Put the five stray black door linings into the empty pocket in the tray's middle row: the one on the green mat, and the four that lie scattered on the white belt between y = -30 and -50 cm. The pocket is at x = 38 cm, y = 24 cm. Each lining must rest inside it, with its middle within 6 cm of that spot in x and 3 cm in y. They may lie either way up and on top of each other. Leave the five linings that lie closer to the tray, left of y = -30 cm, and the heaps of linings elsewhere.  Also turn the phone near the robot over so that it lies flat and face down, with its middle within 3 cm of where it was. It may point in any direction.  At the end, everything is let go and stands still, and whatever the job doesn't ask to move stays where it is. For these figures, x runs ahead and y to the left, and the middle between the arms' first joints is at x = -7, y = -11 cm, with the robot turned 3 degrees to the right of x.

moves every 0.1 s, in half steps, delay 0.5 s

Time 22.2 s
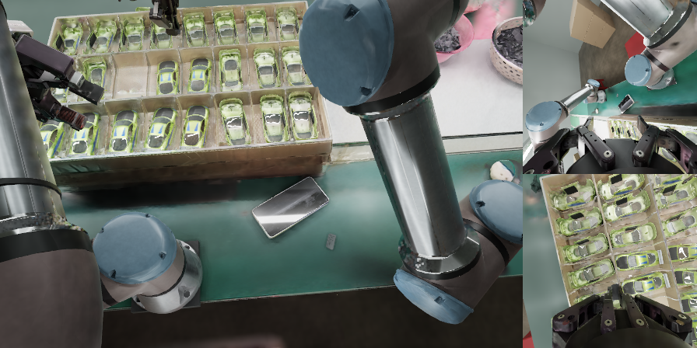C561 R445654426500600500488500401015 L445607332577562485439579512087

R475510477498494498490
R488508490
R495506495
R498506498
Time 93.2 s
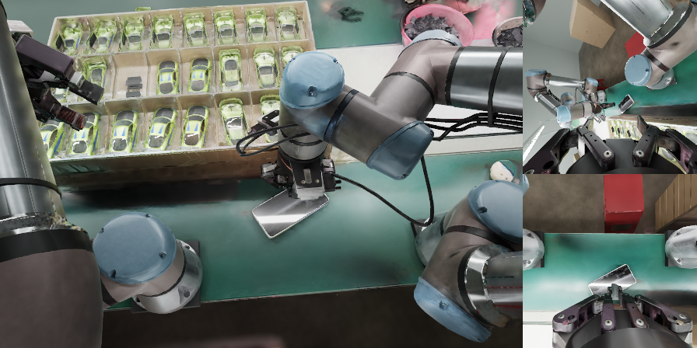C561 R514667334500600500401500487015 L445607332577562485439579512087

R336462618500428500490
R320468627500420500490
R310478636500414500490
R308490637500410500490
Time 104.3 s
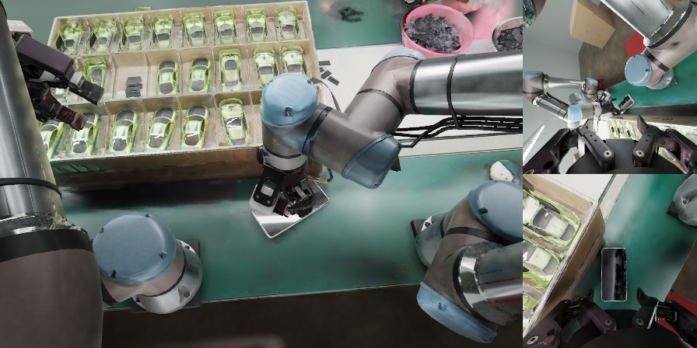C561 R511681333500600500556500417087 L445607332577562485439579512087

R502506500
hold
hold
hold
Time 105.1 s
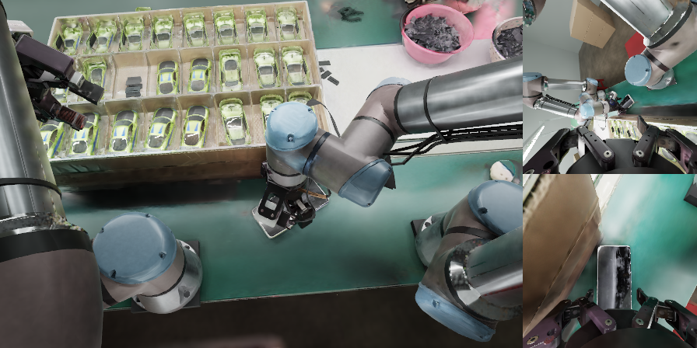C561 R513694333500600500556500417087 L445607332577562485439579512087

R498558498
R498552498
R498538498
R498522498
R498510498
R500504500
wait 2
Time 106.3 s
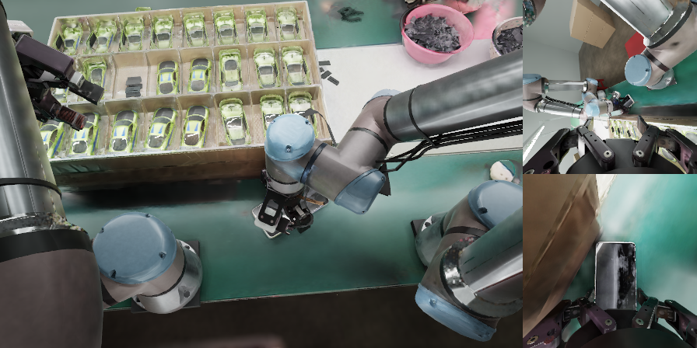C561 R512701333500600500556500417087 L445607332577562485439579512087

hold
R501492496500500500480
R501484492500500500480
R494458487500502502480
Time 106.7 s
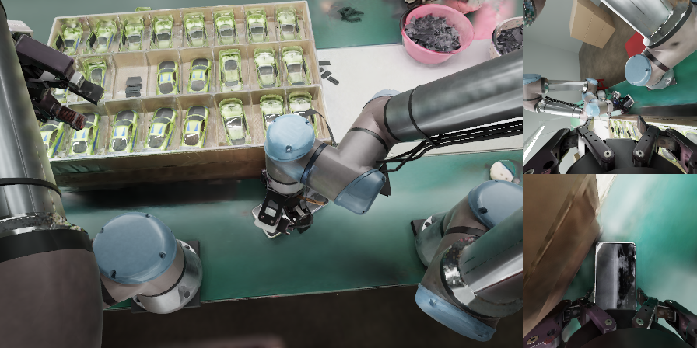C561 R512701333500600500556500417087 L445607332577562485439579512087

R489436482499504506490
R462406483498516514490
R437386487496526524490
R415366489495534532490
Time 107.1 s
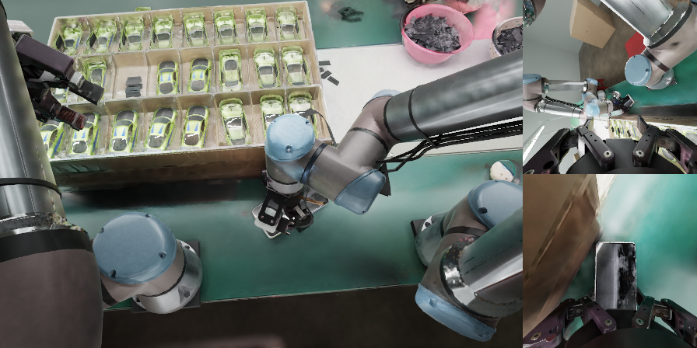C561 R513701333500600500556500417080 L445607332577562485439579512087

R400354493494540535490
R392346493493544539490
R416380496495534532490
R414378495493536531490
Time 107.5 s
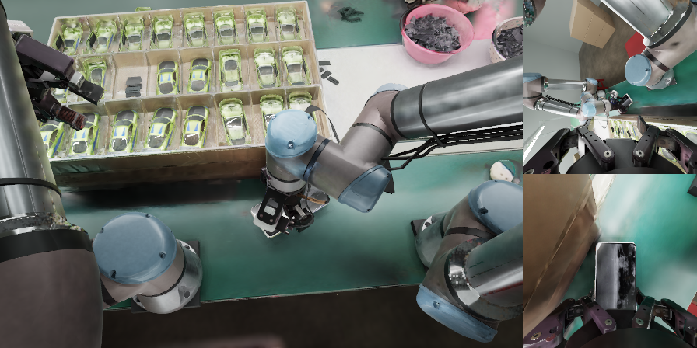C561 R511695331498600499554500416080 L445607332577562485439579512087

R412376495492536533490
R401364495492540535490
R394352494491544539490
R416382496495534532490
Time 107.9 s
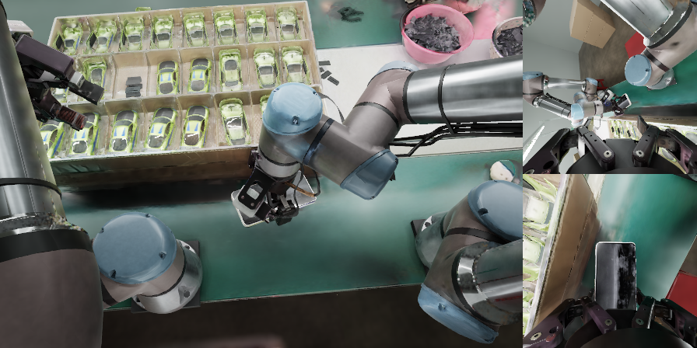C561 R500679330484599498540505409080 L445607332577562485439579512087

R414378495495536532490
R409374496494536534490
R401360497494540537490
R391348495491544539490
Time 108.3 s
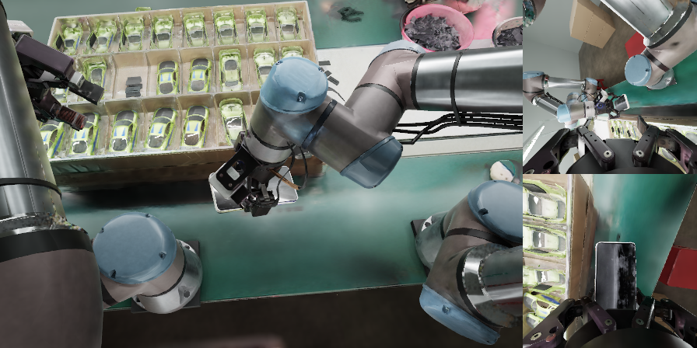C561 R490664330471596499525506403080 L445607332577562485439579512087

R416380496493534531490
R413378497493534531490
R409382500495530528490
R398376505496528526490
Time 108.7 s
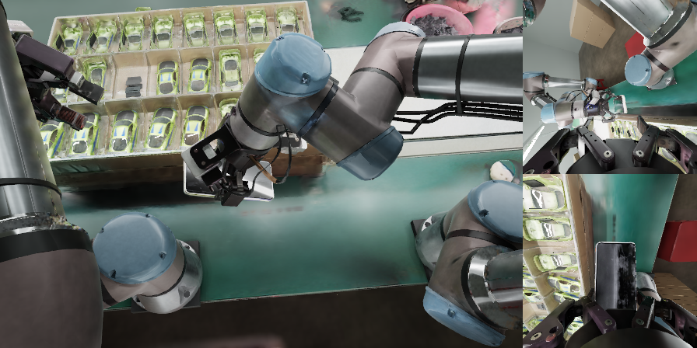C561 R479650330459591502509506401080 L445607332577562485439579512087

R397384509497522520490
R399396511498514514490
R419420510499508508490
R436442507499504504490
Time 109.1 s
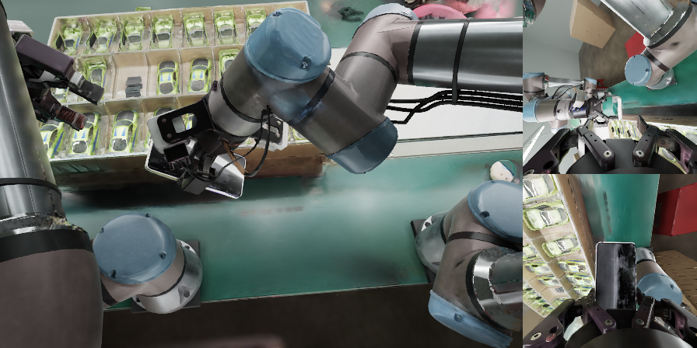C561 R468634329447584507492503400080 L445607332577562485439579512087

R459462505
R475476502
R486486502
R494492501
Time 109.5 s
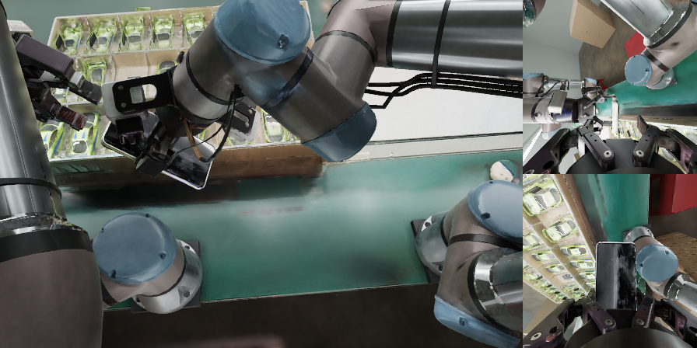C561 R456621330441580511482501402080 L445607332577562485439579512087

R496496499
hold
hold
hold
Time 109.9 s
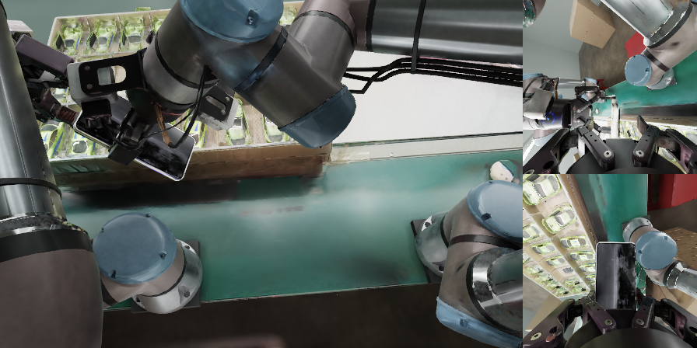C561 R450615331440579512481500402080 L445607332577562485439579512087

L500500500500500500460
L500500498500500500460
L500500500500500500460
hold
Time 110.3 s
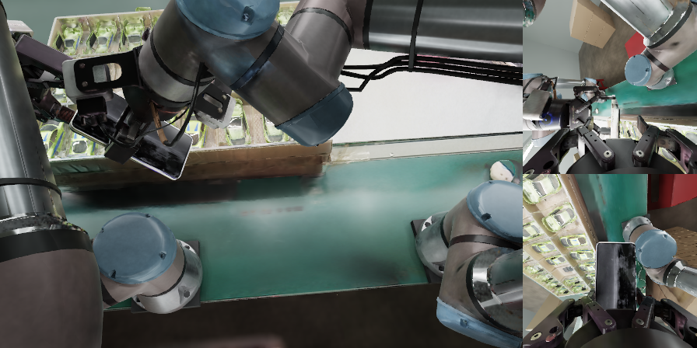C561 R449615331440579512481500402080 L445607332577562485439579512087

L500500500500500500460
L500500500500500500460
L500500500500500500460
L500500500500500500460
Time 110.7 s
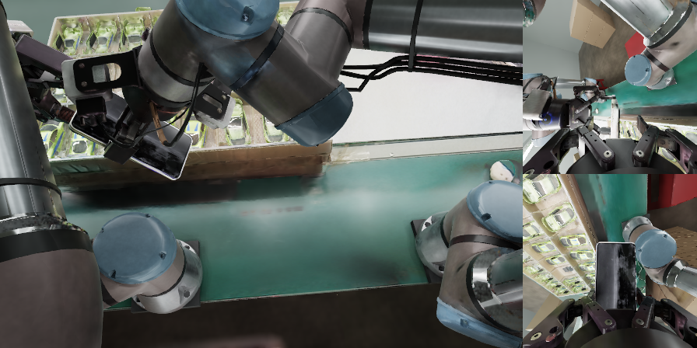C561 R449615331440579512481500402080 L445607332577562485439579512080

L500500500500500500466
L500500500500500500480
L500500500500500500481
L500500500500500500481
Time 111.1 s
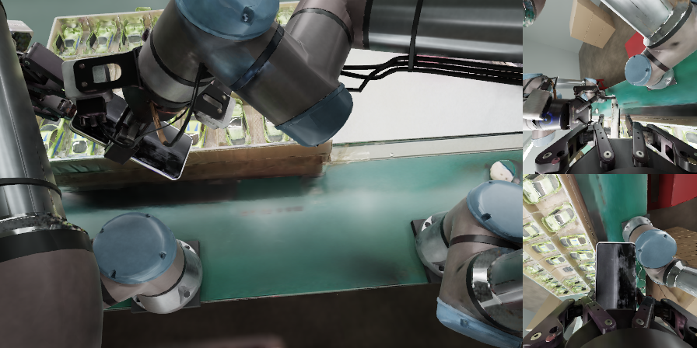C561 R449615331440579512481500402080 L445607332577562485439579512040

R500498502500500500514 L500500500500500500481
R500498502500500500507
R502498500500500500507
R502496500500500500507
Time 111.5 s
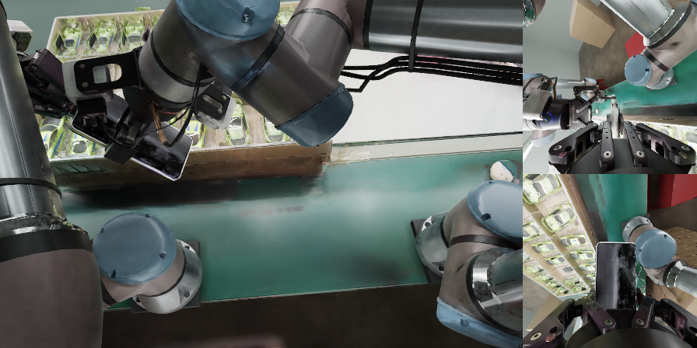C561 R449615331440579512481500402080 L445607332577562485439579512018

R513492498500500500507
R523488496
R532486493
R540492491
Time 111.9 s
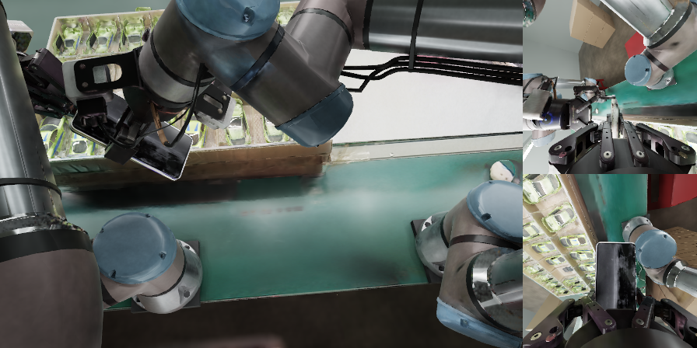C561 R449615331440579512481500402080 L445607332577562485439579512018

R542498491
R542504491
R540506491
R536508492
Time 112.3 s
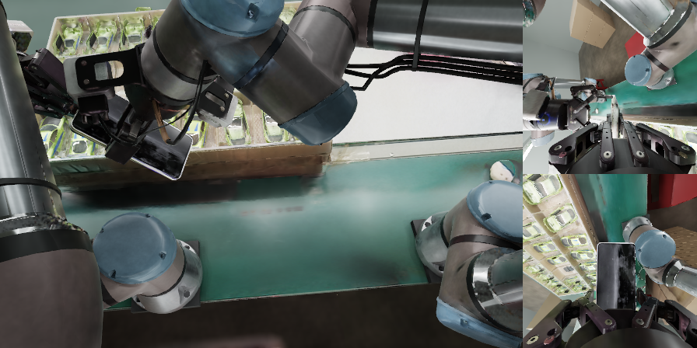C561 R450613331440579512481500402087 L445607332577562485439579512018

R534508492
R525508494
R523508494 L500500500498500500490
R521510496 L500500500496498499490
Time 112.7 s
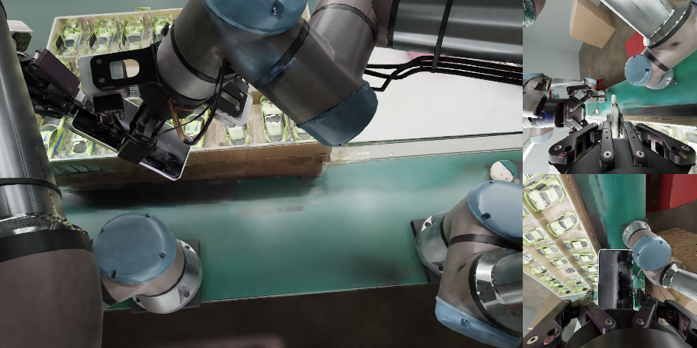C561 R455612330440579512481500402087 L445607332577562485439579512018

R519512495 L500500500494496501490
R517514495 L500500500494496501490
R517512495 L500500500494496501490
R515512495 L500500500494496501490
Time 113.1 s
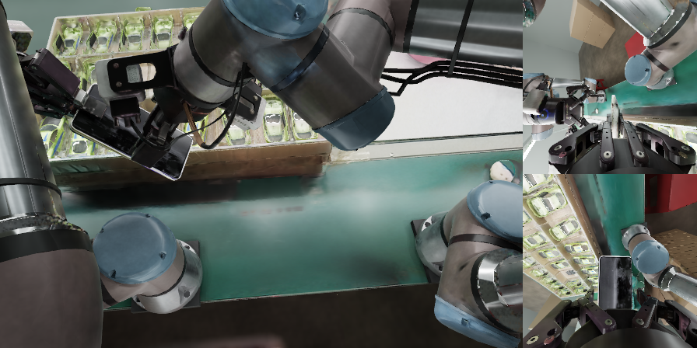C561 R459613329440579512481500402087 L445607332577562485439579512018

R513510496 L500500500494496501490
R513510496 L500500500496496501490
R511510498
R511508498 L500500500498496502490
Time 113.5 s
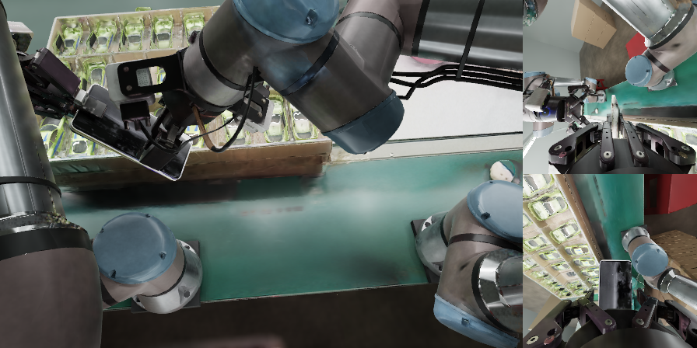C561 R461614329440579512481500402087 L445607332577562485439579510018

R509508497
R509508497 L500500500498498502490
R507508497 L502500500492494501490
R507508497 L502500500486490502490
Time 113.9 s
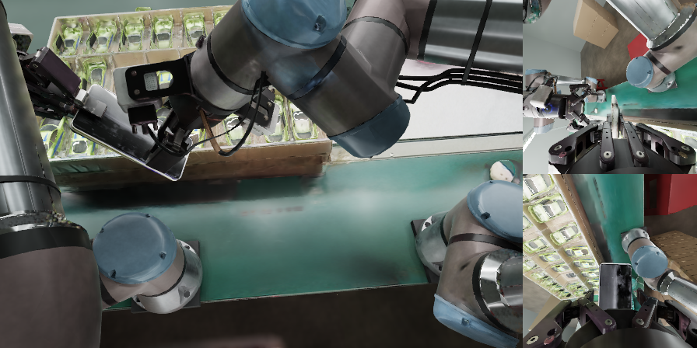C561 R463615328440579512481500402087 L445607332577561485439579506018

R507508497 L502500500481486503490
R507508497 L500500500477482504490
R507508497 L500500500475482504490
R507508497 L500500500475480504490
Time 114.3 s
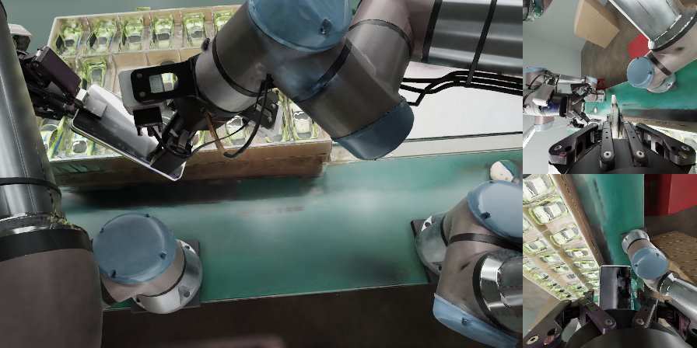C561 R464615328440579512481500402087 L445607332577562485438578504018

R504506499 L500500500481486503490
R504504499 L500500500458468507490
R502504498 L500500500435448511490
L500500500414430518490
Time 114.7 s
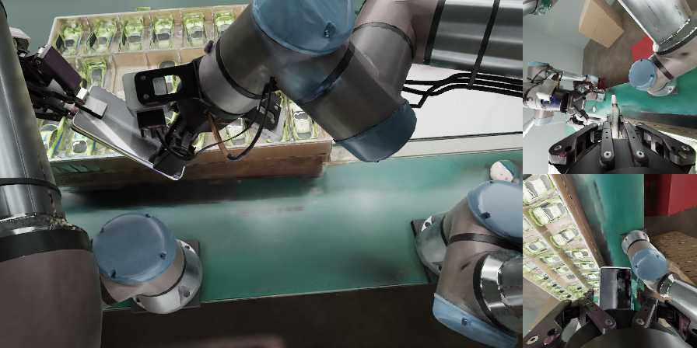C561 R465616328440579512481500402087 L445607332577562485437578496018

L500498500397418521490
L500498500389412521490
L502498500384408523490
L502498500384408523490
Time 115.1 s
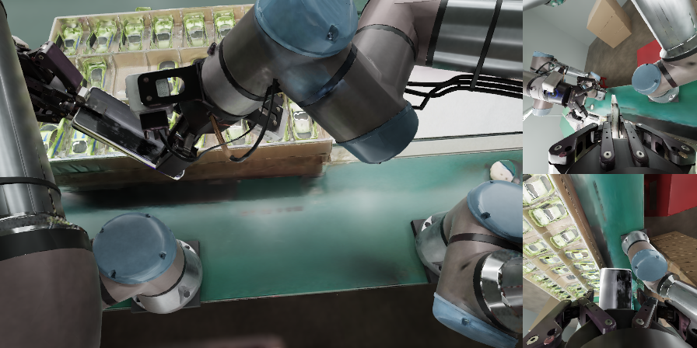C561 R466616328440579512481500402087 L445607332577562485436575481018

L502500500382406522490
L500500500382406522490
L500500500382406522490
L500500500382406522490
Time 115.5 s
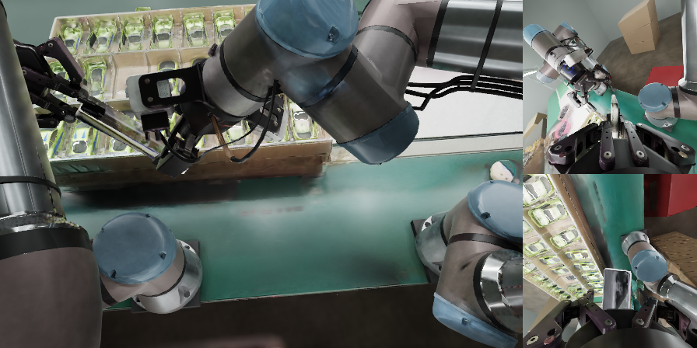C561 R466617328440579512481500402087 L445607332577562485445553436018

L500500500382406522490
L500500500382406522490
L500500500382406522490
L500500500382406522490
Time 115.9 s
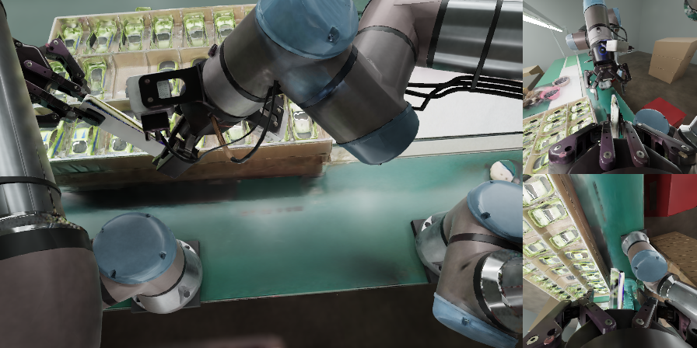C561 R466617328440579512481500402087 L445607332577562485474508404018

L502500500382406522490
L502500500391414520490
L502500500401422519490
L500500500422438515490
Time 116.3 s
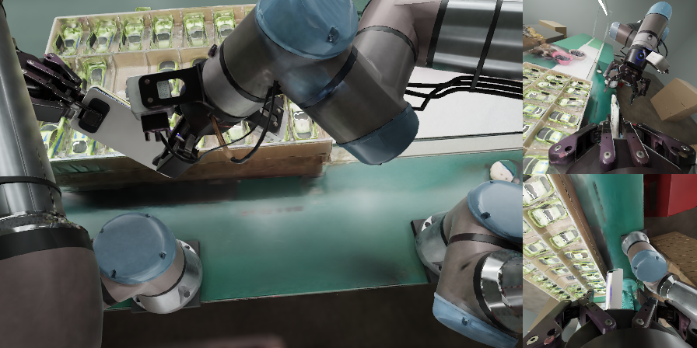C561 R466617328440579512481500402087 L445607332577562485514460409018

L500500500439452512490
L500500500460468507490
L500500500477482504490
L500500500487490502490
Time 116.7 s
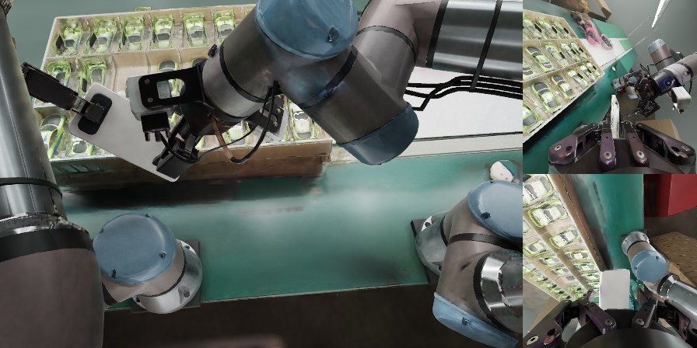C561 R466617328440579512481500402087 L445607332577562485548428450018

L500502500494496501490
hold
hold
hold
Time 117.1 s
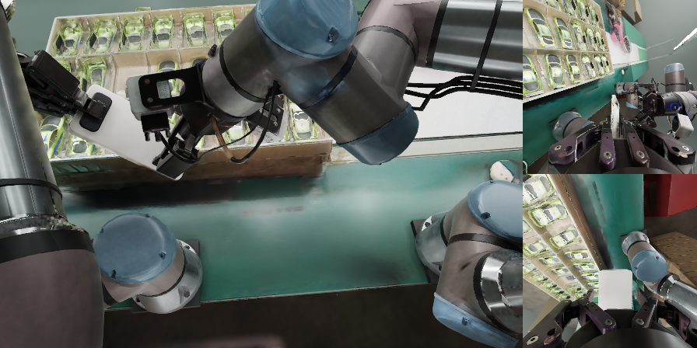C561 R466617328440579512481500402087 L445607332577562485560421483018

hold
R489514502
R469540503
R459554503
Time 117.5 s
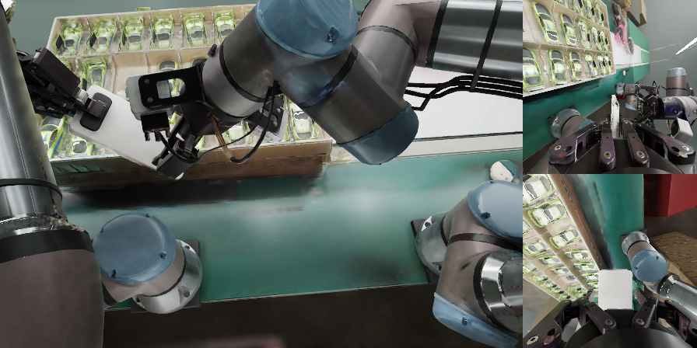C561 R466617328440579512481500402087 L445607332577562485561421488018

R463550502
R473538501
R486524500
R492514499
R498508500
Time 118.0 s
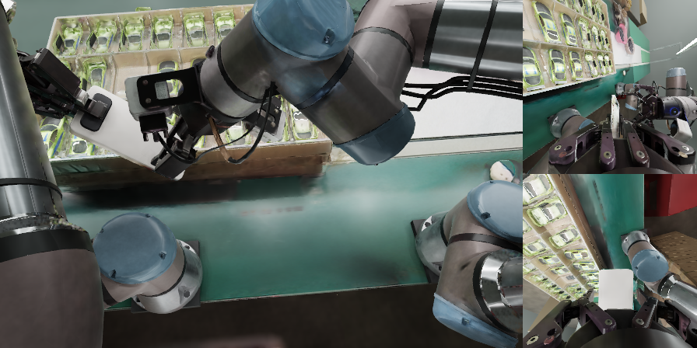C561 R464618328440579512481500402087 L445607332577562485561421489018

R500504500
hold
hold
hold
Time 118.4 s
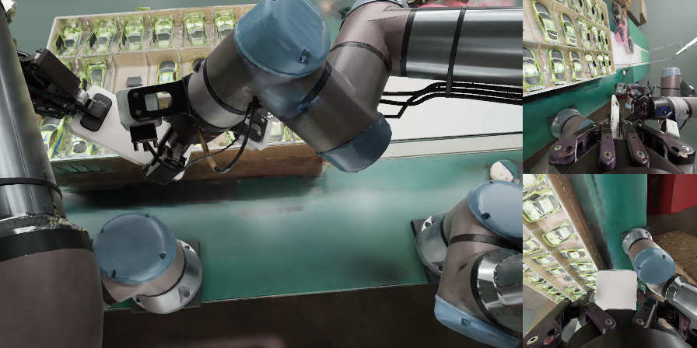C561 R461623328440579512481500402087 L445607332577562485560421488018

R500498500500500500473
R502498500500500500473
R500498500500500500473
hold
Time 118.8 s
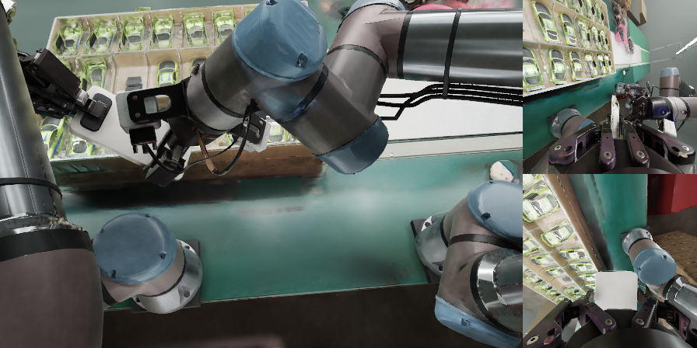C561 R460624328440579512481500402087 L445607332577562485560421488018

R500498500500500500480
R500498500500500500480
R500498500500500500480
hold
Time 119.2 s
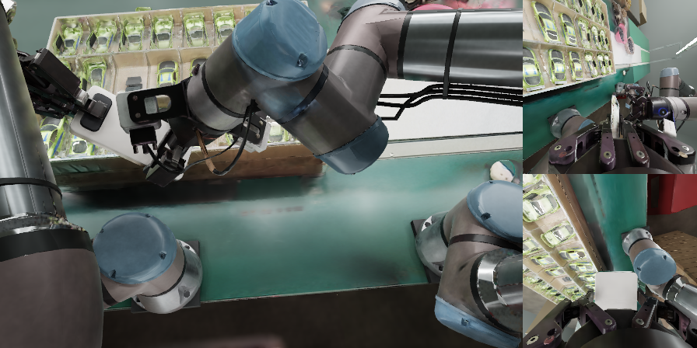C561 R460624328440579512481500402084 L445607332577562485560421488018

L500498500500500500540
L500498500502500500540
L496496501502500500540
L491492503502500500540
L475480506500500500532
L460470507500500500518
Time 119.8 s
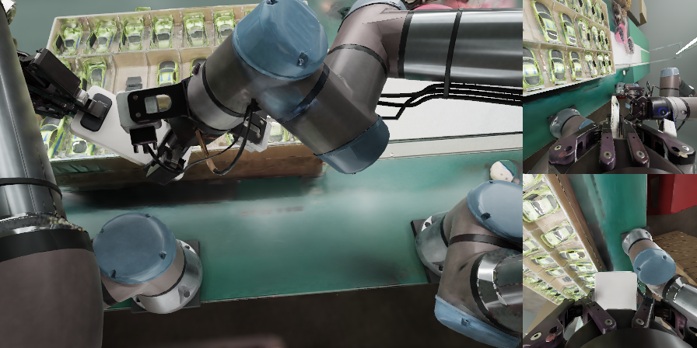C561 R461624328440579512481500402080 L445607332577562485560421488018

L452464510
L450460510
L458468509
L466474506
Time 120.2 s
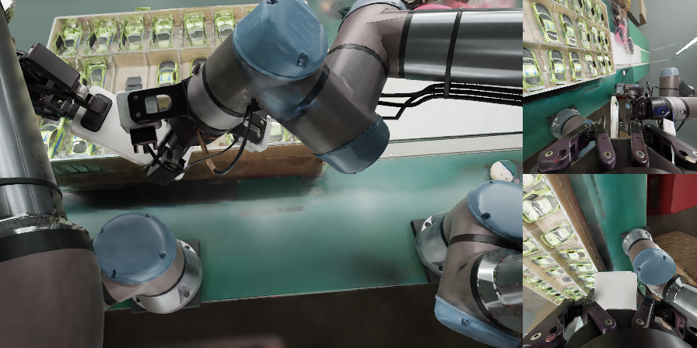C561 R461624328440579512481500402080 L445607332577562485560421488049

L479484504
L487490502
L494494501
L496498501
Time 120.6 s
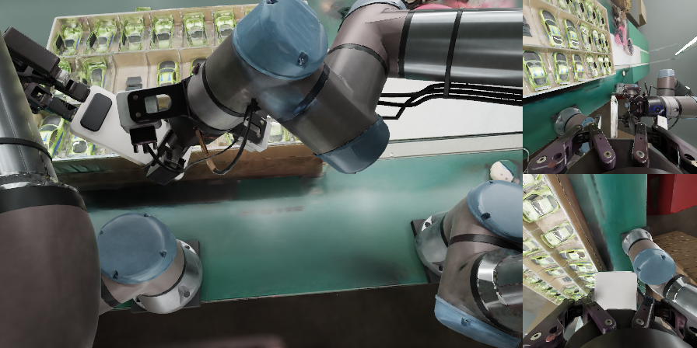C561 R461624328440579512481500402080 L440603333577562485560421488060

hold
hold
R517526505499500496490
R562588515499498482490
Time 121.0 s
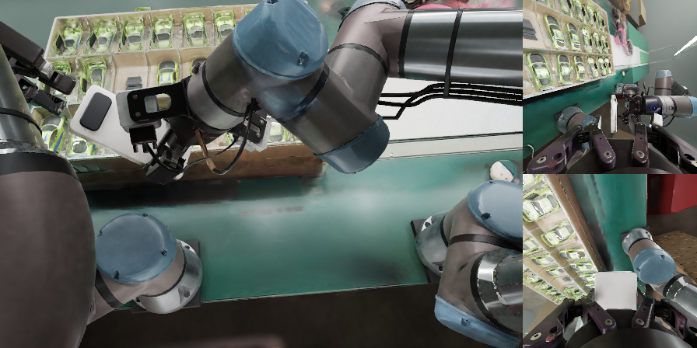C561 R460623328440579512481500402080 L437600333577562485560421488060

R624664523498496465490
R681726521494494450490
R658694515493496456490
R672696505492494454490
R645658497492494462490
R609614494493496472490
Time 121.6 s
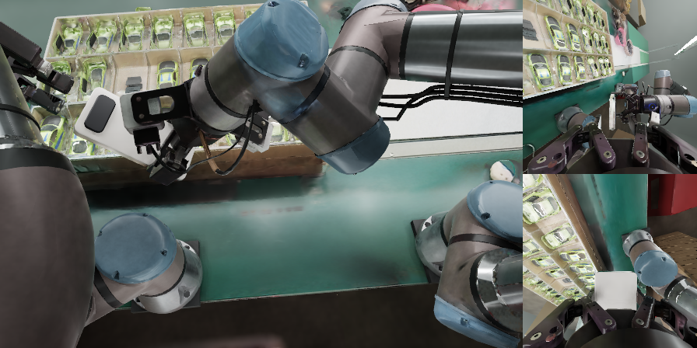C561 R463627329442580512481501402080 L437600333577562485560421488060

R572574494495498483490
R541540495497498491490
R521520497
R511510498
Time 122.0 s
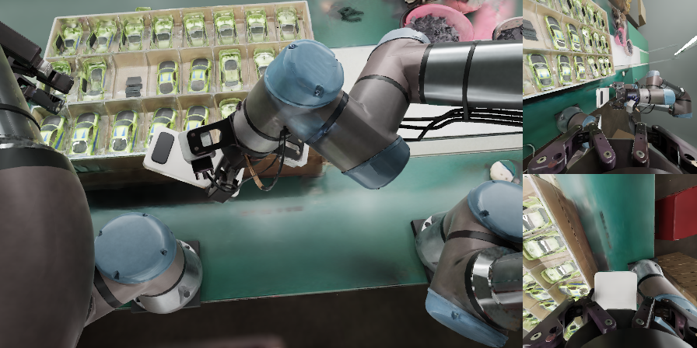C561 R482651331457590509484502401080 L437600333577562485560421488060

R506506499
R502502498
hold
hold
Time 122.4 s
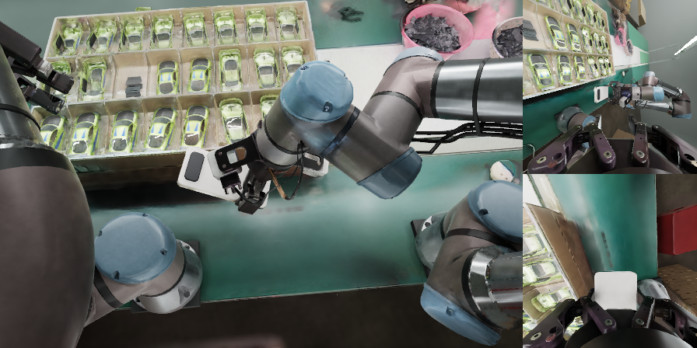C561 R492662331465594506485501401080 L437600333577562485560421488060

hold
R532556514500500488490
R617670530496498463490
R617668530498498463490
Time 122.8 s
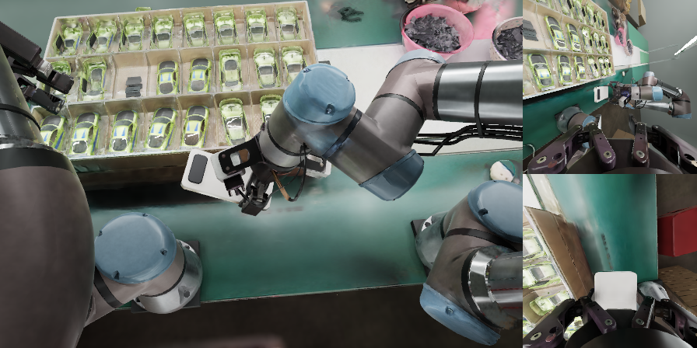C561 R493663331466594506485501401080 L437600333577562485560421488060

R697742522491494444490
R663688510493494456490
R673676495489494456490
R626620489491494470490
R585576490493496481490
R550542492496498489490
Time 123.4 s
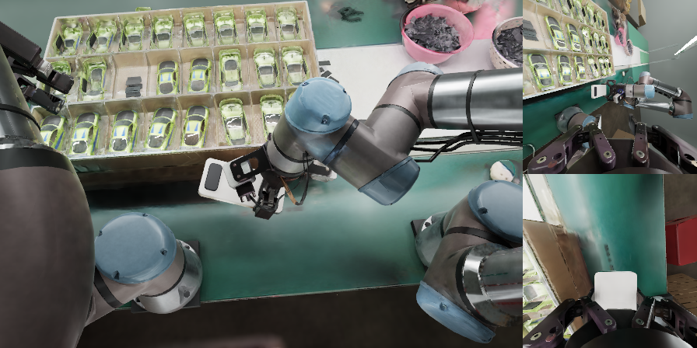C561 R502676333475597505486502401080 L437600333577562485561421488060

R525520496
R513510498
R506506499
hold
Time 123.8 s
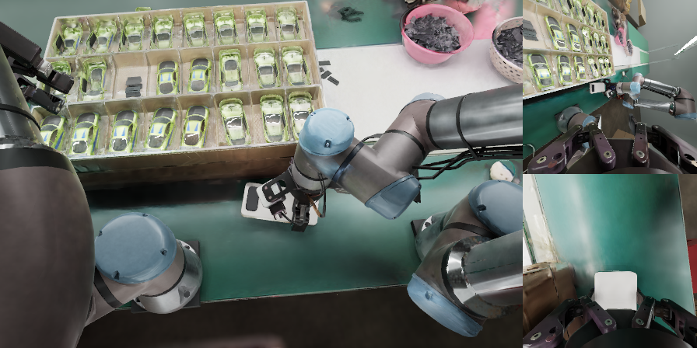C561 R521697334493600501489501401080 L437600333577562485560421488060

hold
hold
hold
hold
